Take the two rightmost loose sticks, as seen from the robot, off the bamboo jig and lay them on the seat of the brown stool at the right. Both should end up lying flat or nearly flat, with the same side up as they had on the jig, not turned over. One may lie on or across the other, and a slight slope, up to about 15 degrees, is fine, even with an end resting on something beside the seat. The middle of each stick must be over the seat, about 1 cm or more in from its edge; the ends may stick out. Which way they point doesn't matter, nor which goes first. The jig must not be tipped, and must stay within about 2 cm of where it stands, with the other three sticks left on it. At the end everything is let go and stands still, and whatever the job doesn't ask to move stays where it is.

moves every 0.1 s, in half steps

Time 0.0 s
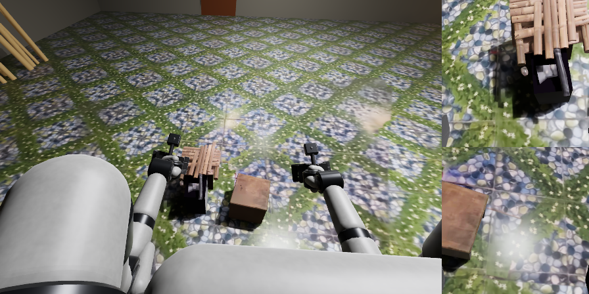C545 R591657378517567572598479496089e575601263 L454655386493567574597520491089e456601270

B504503501
R498496502 B509505500
R498496502 B513508500
R498498502 B515510500
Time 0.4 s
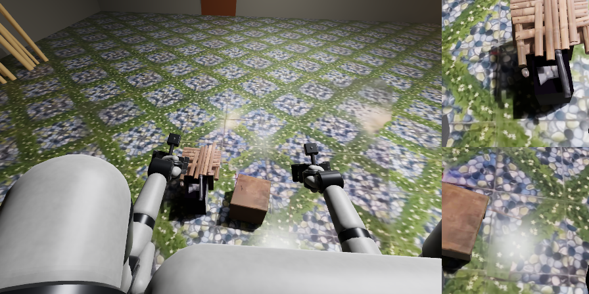C545 R591657378517567572598479496089e575601263 L454655386493567574597520491089e456601269

R498496504 B516510500
R498496502 B516510500
B516510500
B516510500
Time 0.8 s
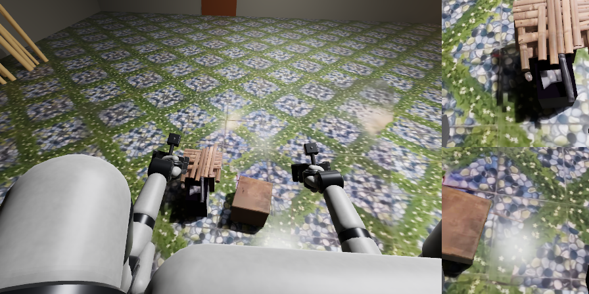C545 R591657378517567572598479496089e575601263 L454655386493567574597520491089e456601269

B516511500
B516511500
B516511500
B516510500
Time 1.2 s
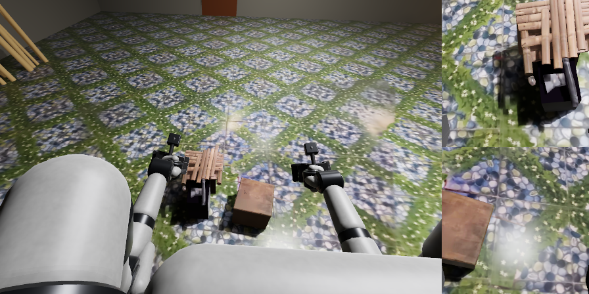C545 R591657378517567572598479496089e575601263 L454655386493567574597520491089e456601269

B516510500
B516510500
B516510500
B516510500
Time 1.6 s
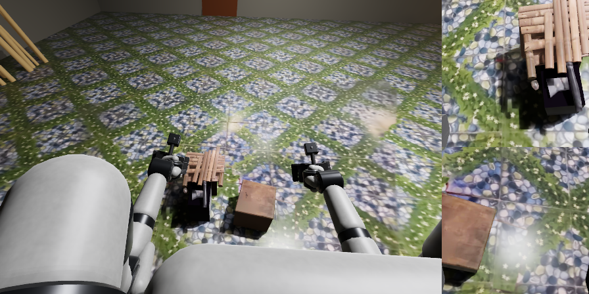C545 R591657378517567572598479496089e575601263 L454655386493567574597520491089e456601269

B516510500
B516510500
B516510500
B516510500
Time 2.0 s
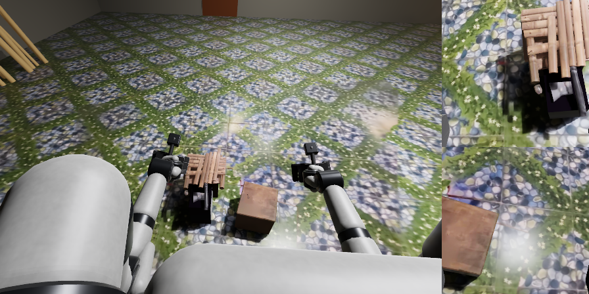C545 R591657378517567572598479496089e575601263 L454655386493567574597520491089e456601269

B516510500
B516511500
B516511500
B516511500
